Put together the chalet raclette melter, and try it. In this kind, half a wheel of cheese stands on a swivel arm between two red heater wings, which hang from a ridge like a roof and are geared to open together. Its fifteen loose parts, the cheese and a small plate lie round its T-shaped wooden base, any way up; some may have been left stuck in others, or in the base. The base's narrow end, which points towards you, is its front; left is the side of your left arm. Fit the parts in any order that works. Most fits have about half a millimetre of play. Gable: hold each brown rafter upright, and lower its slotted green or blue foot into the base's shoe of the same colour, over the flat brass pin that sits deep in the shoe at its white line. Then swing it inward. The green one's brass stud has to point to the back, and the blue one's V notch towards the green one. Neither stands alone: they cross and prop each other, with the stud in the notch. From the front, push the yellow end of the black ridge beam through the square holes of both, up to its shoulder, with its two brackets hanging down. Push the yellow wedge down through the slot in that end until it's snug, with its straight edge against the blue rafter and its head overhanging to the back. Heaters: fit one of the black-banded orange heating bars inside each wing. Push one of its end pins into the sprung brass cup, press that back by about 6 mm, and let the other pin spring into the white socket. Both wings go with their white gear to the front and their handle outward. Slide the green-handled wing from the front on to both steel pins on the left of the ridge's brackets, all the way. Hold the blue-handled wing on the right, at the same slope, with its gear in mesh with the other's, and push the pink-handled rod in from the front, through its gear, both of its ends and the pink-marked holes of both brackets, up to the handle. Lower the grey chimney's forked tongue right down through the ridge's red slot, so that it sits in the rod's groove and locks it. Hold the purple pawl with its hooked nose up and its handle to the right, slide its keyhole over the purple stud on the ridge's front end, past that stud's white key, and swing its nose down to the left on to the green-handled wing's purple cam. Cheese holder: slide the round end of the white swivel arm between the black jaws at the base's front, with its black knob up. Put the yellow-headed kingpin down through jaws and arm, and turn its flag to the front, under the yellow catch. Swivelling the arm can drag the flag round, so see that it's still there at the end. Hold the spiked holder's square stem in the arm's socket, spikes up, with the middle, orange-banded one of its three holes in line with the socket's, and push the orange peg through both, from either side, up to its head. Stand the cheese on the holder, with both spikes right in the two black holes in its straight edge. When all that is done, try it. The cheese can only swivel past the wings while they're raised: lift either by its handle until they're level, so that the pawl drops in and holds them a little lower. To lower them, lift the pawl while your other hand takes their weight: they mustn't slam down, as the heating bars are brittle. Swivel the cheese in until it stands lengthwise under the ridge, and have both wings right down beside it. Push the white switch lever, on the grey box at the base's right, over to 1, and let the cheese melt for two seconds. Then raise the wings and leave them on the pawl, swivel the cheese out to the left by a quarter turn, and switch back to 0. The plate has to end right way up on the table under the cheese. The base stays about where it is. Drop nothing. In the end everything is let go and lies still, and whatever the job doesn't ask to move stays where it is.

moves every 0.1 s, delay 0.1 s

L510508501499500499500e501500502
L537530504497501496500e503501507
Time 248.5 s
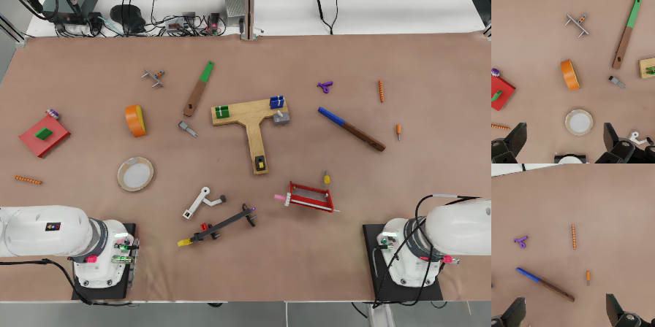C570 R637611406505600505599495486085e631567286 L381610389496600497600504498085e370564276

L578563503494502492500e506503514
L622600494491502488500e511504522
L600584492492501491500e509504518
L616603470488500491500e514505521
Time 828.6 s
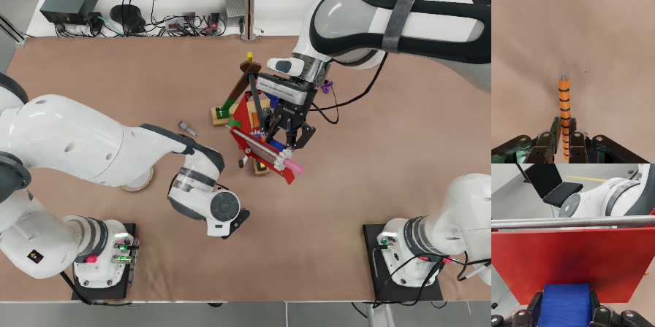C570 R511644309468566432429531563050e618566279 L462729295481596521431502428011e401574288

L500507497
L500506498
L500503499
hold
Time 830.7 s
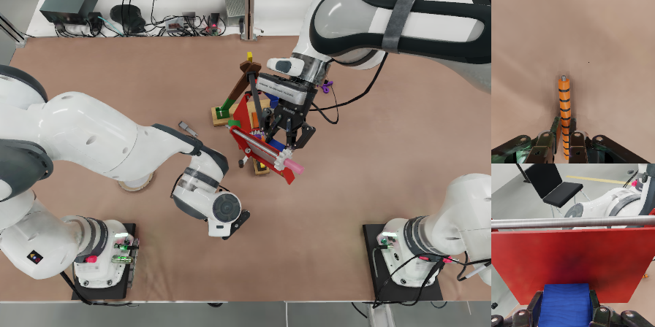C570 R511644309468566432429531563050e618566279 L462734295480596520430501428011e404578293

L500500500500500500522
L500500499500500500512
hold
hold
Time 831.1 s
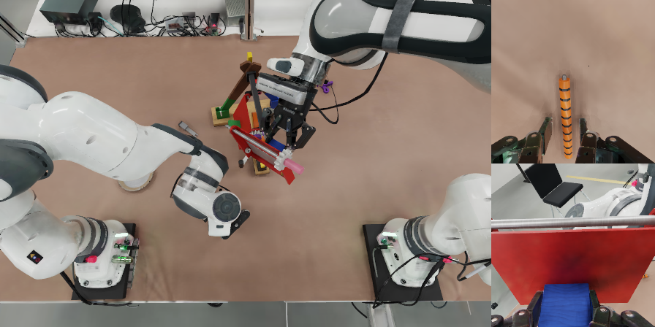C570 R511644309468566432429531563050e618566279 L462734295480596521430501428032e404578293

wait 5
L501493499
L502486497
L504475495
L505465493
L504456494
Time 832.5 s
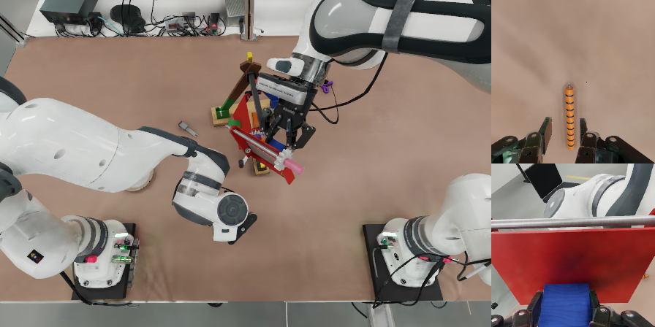C570 R511644309468566432429531563050e618566279 L469723291482596519431502428032e400573286

L482487508492501495505
L480488510489501491500
L478487514489501489500
L477486515491501488500
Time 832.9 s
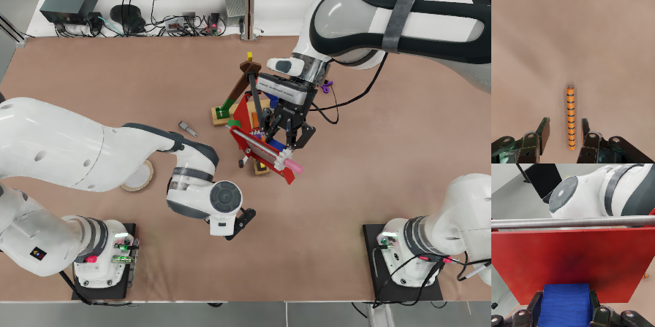C570 R511644309468566432429531563050e618566279 L469721291488599509431498428037e395571283

L477485514492501488500
L479488512497501492500
L481490510501501496500
L485493507503501499500
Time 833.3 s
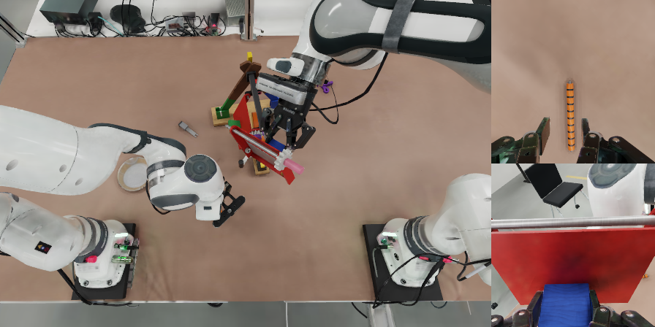C570 R511644309468566432429531563050e618566279 L466719293500600498431498428037e389567277

L489494504
L490495504
L490496505
L490496505
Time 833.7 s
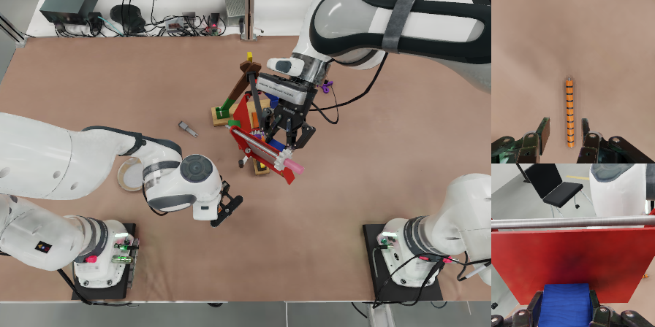C570 R511644309468566432429531563050e618566279 L465718293500600498431499428037e388567275

L490496505
L490496505
L490496505
L490496505
L492497505
L495497503
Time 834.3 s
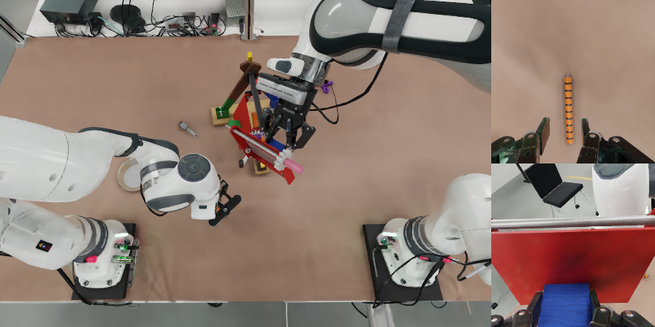C570 R511644309468566432429531563050e618566279 L464718294500600499430499428037e388566273

L498498501
hold
hold
hold
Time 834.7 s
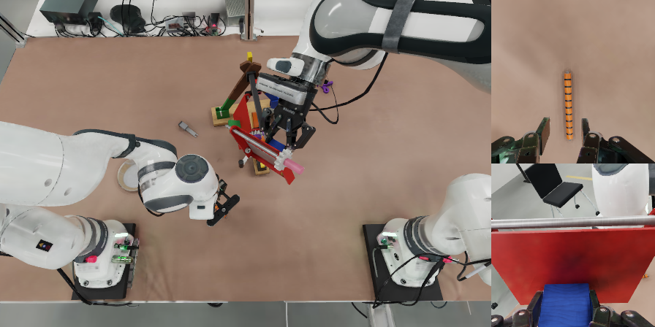C570 R511644309468566432429531563050e618566279 L463717295500600500430500428037e387566272

hold
L499509500
L499519500
L500528500
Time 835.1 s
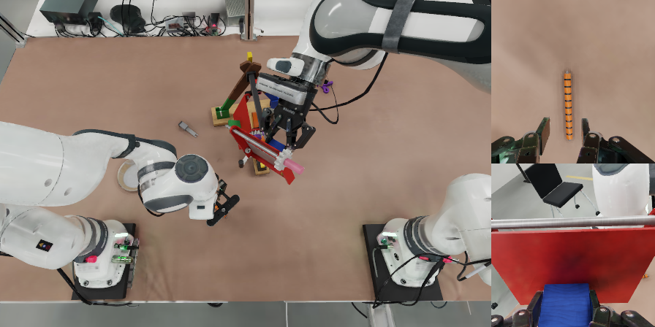C570 R511644309468566432429531563050e618566279 L462718295500600501430501429037e387566272

L502534498
L505535494495498499500
L506535491494499499500
L507532490494499500500
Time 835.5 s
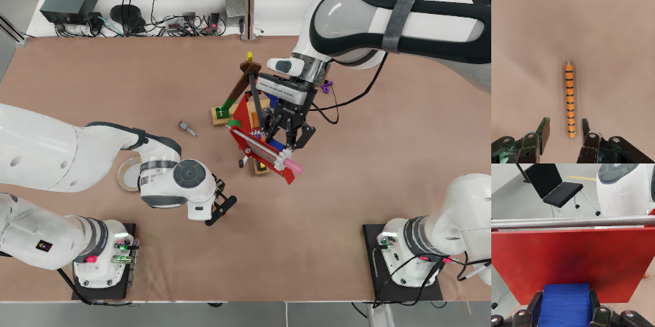C570 R511644309468566432429531563050e618566279 L461723297501600504430503429037e389568279

L508527491495499500500
L510523492496499500500
L509520493
L508519494498499500485
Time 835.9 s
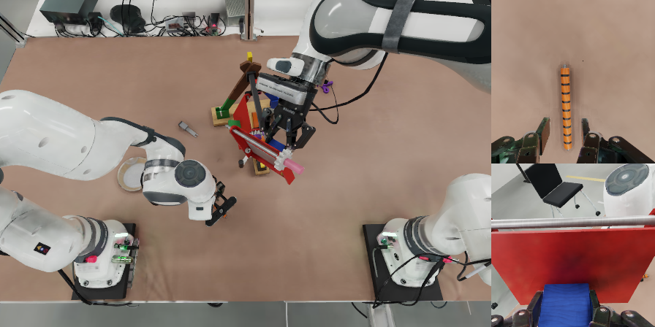C570 R511644309468566432429531563050e618566279 L461728296502600501430502429037e392570286

L508520494498499501485
L507521494498500501485
L507520494
L507518495
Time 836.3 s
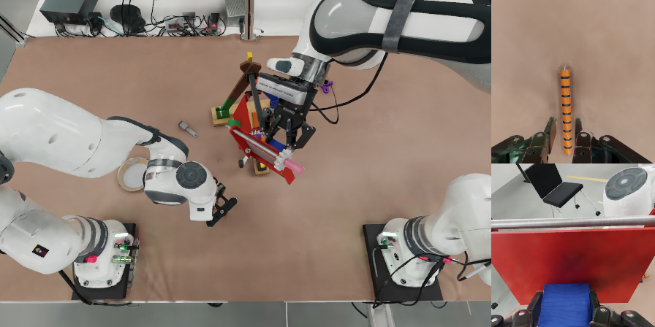C570 R511644309468566432429531563050e618566279 L461730296502600501430502429022e394571288

L506516495
L506514496
L505513495
L505513495
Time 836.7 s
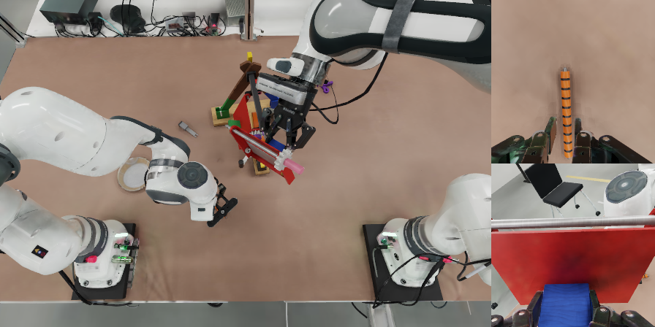C570 R511644309468566432429531563050e618566279 L461731296502600501430502429021e395572289

L505513495
L505513495
L505513495
L505513495
L504513495
L503511495
L501508496
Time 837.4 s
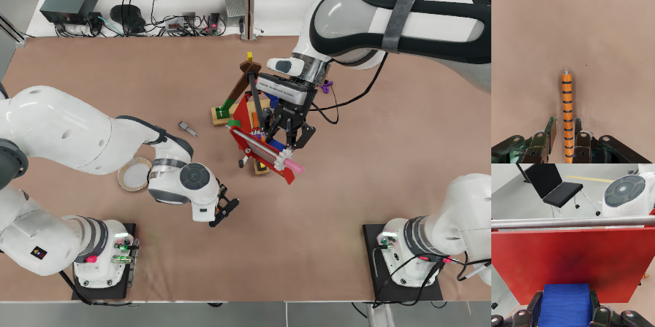C570 R511644309468566432429531563050e618566279 L463733296501600500430501428021e396573290

L500504498
hold
hold
L499502500
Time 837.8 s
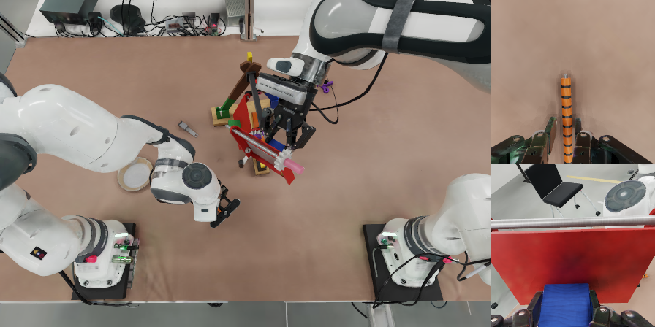C570 R511644309468566432429531563050e618566279 L463734295501600499430500428021e398575292

L499503499
L499504499
L499505499
L500506499
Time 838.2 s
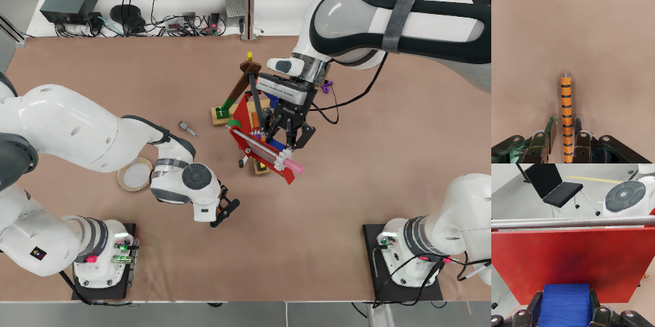C570 R511644309468566432429531563050e618566279 L463734295501600500430500428021e398575292

L500506499
L500507498
L500507498
L500506498
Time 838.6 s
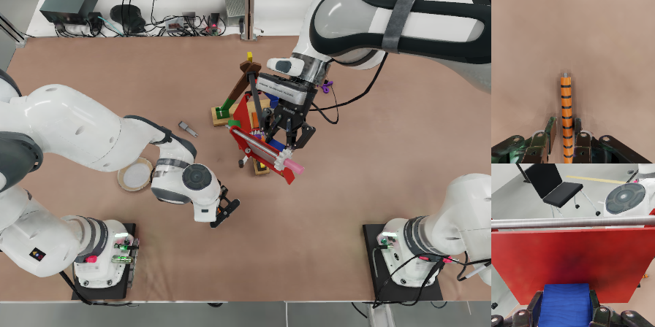C570 R511644309468566432429531563050e618566279 L463735295501600500430501428021e399575293

L500500500
L500500500500500500500
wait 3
L499500499
L498500498
L498500497
L497500497499500501500
L497500497
L497500497
L497500497
L497500497
L497500497
L497499498
L497499499
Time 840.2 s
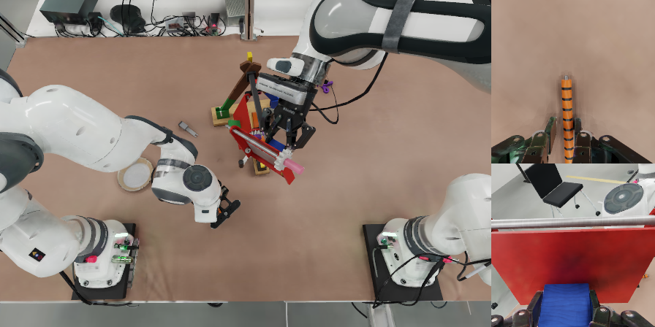C570 R511644309468566432429531563050e618566279 L463735295501600500430501429021e399575293

L496499500
L496500501
L496500502
L495500502
L495500502
L496500502
L496500501
L496500501
L496500501
L496500501
L496500501
L496500501
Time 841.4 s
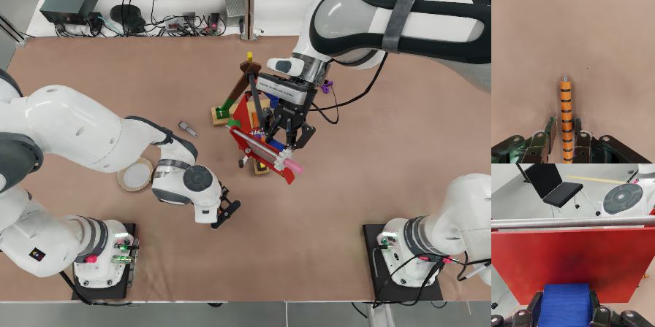C570 R511644309468566432429531563050e618566279 L463735294501600500430500428021e399575293

L497499501
L498499501
hold
hold
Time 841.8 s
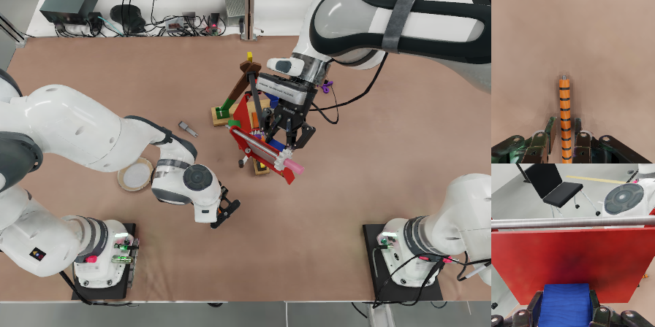C570 R511644309468566432429531563050e618566279 L463735294501600499430500428021e399575293

hold
hold
hold
L499499501500500500478
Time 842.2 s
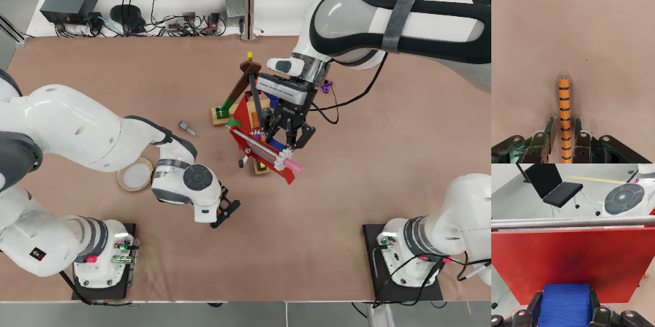C570 R511644309468566432429531563050e618566279 L463735294500600499430500428021e399575293

L499499501500500499478
L499499501500500499479
L499500501501500500489
L500499501501500499489
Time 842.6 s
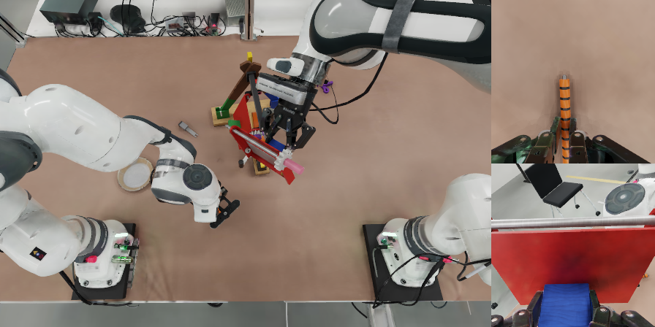C570 R511644309468566432429531563050e618566279 L462735295500600499430499428011e398575293

L500499501501500499489
hold
hold
hold
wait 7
